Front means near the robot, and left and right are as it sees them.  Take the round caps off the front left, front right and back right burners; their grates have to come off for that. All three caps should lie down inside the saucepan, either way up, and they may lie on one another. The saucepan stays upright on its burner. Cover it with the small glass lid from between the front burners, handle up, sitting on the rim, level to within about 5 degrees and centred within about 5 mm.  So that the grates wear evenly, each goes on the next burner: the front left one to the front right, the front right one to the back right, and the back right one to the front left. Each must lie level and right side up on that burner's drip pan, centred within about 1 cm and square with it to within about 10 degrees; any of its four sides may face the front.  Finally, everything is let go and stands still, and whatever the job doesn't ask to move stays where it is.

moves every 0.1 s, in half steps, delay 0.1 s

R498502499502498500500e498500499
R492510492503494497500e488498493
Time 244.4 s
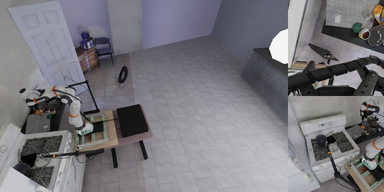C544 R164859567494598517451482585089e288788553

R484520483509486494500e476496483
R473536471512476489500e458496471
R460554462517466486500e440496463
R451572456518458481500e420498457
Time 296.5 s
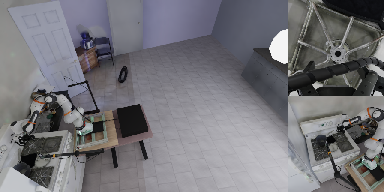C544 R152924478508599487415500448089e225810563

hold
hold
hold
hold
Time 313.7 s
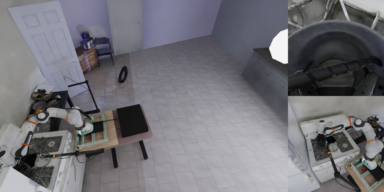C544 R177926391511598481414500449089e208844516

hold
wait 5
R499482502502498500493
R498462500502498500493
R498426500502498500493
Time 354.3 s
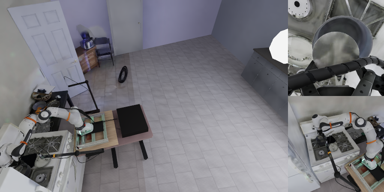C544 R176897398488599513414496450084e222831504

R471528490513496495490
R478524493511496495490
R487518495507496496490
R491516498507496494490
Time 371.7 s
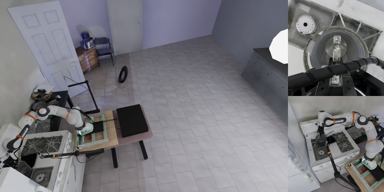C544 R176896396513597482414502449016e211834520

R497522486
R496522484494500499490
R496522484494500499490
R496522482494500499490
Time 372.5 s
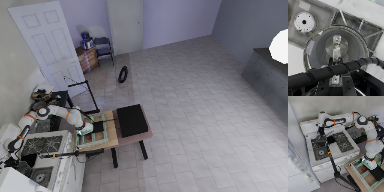C544 R175899396513598482414502449016e211834520

R500514482494500499490
R500514482494500499490
R498514484
R499514488
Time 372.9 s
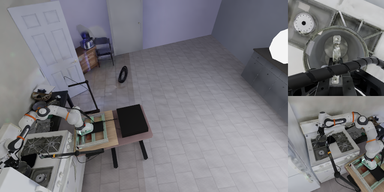C544 R175899394513597480414501449016e211834520

R498512492
R499510496
R500510500
R500510500
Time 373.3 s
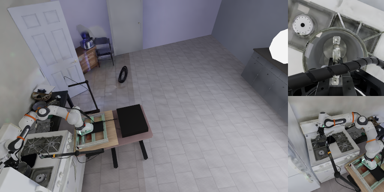C544 R175900394513597479414500449016e210835520

R500510500
R502504500
hold
hold
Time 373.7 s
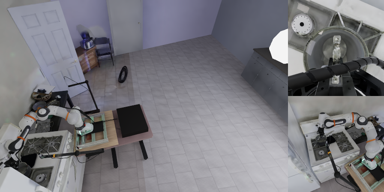C544 R175901394513597479414500448016e210836520

R502500500500500500521
R502500500500500500521
R502500500500500500521
R500496500500500500512
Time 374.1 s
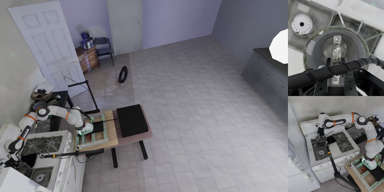C544 R176902394513597479414501448034e210836520

R498490500
R496486499
R496488501
R495490503
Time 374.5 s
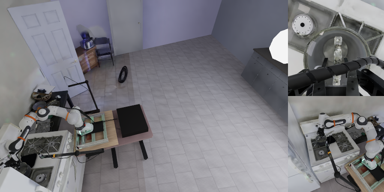C544 R176902393514597479415501448037e210837520

R493494504
R493496506
R495496505
R497498505
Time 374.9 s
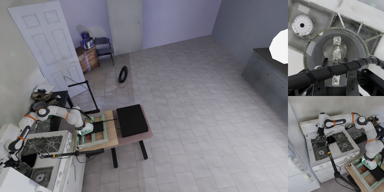C544 R175901393513597478414500448037e210836520

hold
hold
hold
R501502504
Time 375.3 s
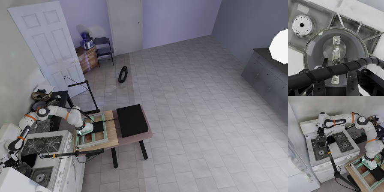C544 R175900394513597478414500449037e210836520

R501504504
R501504504
R501504504
R502502501
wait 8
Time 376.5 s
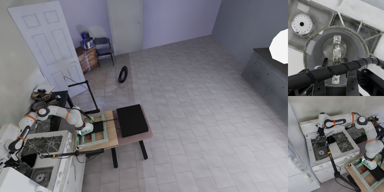C544 R175901394512597479414500448037e210835520

R500476500
R500452500
R498422509
R498400517
R488414562501500498511
R478438608502500500511
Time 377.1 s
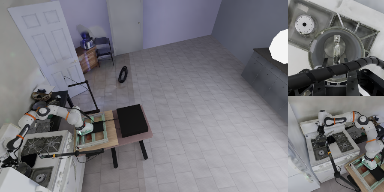C544 R174888398510598481414499449044e211830525

R469470649504498499518
R466492672504498499510
R472502681504498499519
R477504678502498500510
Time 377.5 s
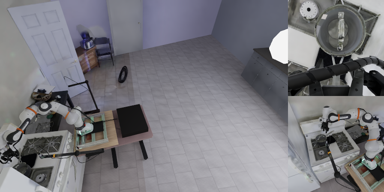C544 R167887419510598484413500450059e212825538

R482500672500496502518
R483496668500496502509
R480494663499496504515
R478492661497496505507
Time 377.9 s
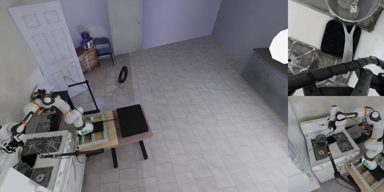C544 R162889446510599488413503450078e214822559

R473494658495496505509
R467496658495496505500
R461500653493496504500
R457500650491496504500
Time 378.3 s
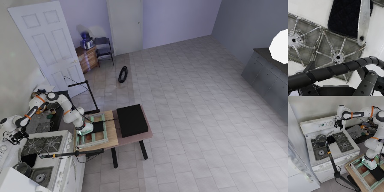C544 R156893473511599490413505450088e220821576

R453502644487496505500
R449504643485496506500
R446504642482496504500
R444504640482494504500
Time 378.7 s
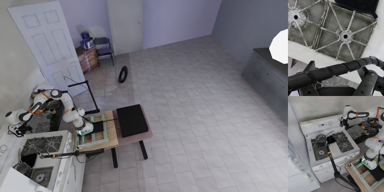C544 R150898498512599490413506451088e227823589

R442506639483494506500
R438508640483496506500
R434510640485496506500
R430510641485498506500
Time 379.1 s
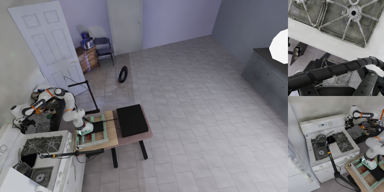C544 R143904525514598486414505450088e233829601

R426516642485498506500
R426524640487498505500
R427540636487496505500
R428554632487496507500
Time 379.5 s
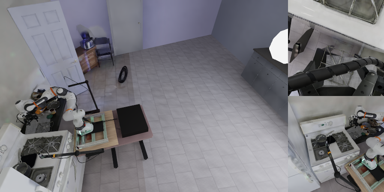C544 R137910545515597483414505450088e235834606

R430578617489498507500
R436596605489498507500
R443620575489498507500
R446638549490498509500
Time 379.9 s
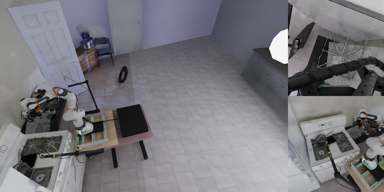C544 R132928566517597482414506449088e234844610

R446652523490498509500
R448660508490498510500
R452652495490498510500
R457642490492500510500
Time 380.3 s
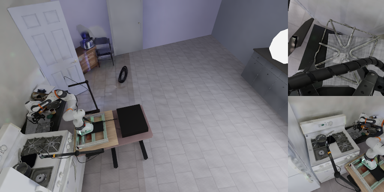C544 R130952571518597481414506449088e231855611

R463610482492500510500
R466584475492500510500
R465556473493500512500
R466538475494500512500
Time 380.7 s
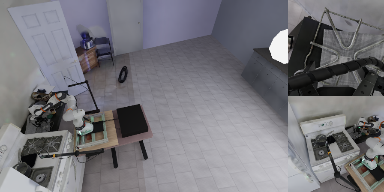C544 R131966570518596480414505449088e229862611

R466524477494500512500e486516491
R468518479494500510500e487508489
R469510481496498509500
R473500480496498507500
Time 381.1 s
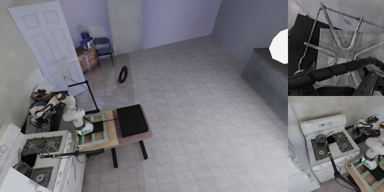C544 R130970570516597480414504449088e228863610

R473492480496498507500
R473490480494500508500
R475490481494500508500
R475490481494500508500
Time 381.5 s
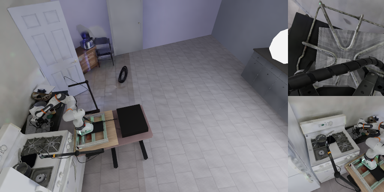C544 R129970570515597480414503449088e228864610

R481492482495498505500
R487494487
R494496491
R497498497
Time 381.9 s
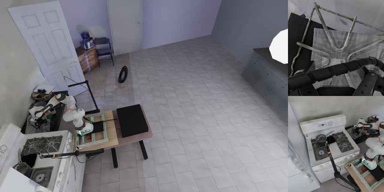C544 R127969567513597478414500448088e227864609

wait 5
R501510496
R500522490
R501530487
R501538487
R501538487
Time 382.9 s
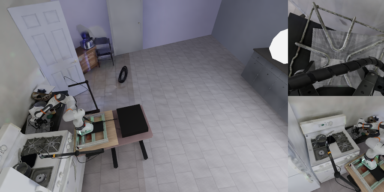C544 R127971567514597478415500448088e226864609

R499536488e488508491
R496528493e490506490
R497520495
R495512497
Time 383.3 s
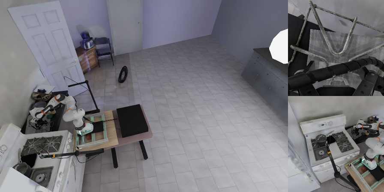C544 R127974566513597478414500448088e226865608

R496508499
R498508499
R498508499
R498508499
R498506499
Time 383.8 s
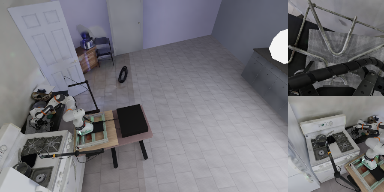C544 R127975565513597478414500448088e225865608

hold
hold
hold
hold
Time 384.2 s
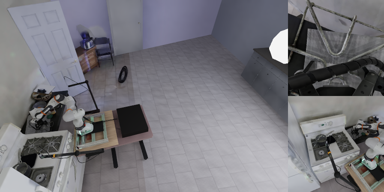C544 R126975565513597478414500448088e225865607

hold
R502498501500498500468
R502498501500498500468
R502498501500500500471
R502500501500500500481
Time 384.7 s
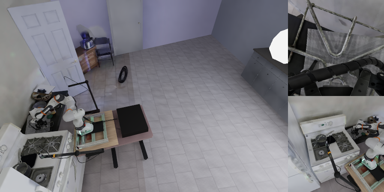C544 R126975565513597478415500448071e225865607

R502500501502500500485
R502500501502500500485
R502500501502500500485
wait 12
R502482501
R504464501
R508424500
R510384498
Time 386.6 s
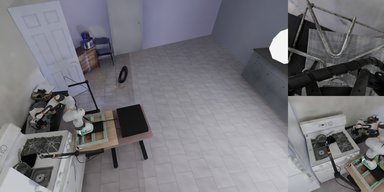C544 R127973566514597480415501447071e226861608

R513338495
R518308490
R524294488494502499490
R526294488494502499490
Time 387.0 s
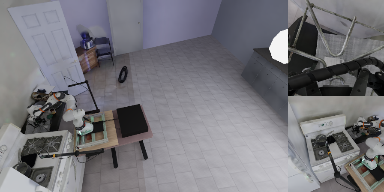C544 R129950566514597481415502447071e231851609

R534300478494500499490
R539306466494500501490
R558336433492502502490
R575362407492502502490
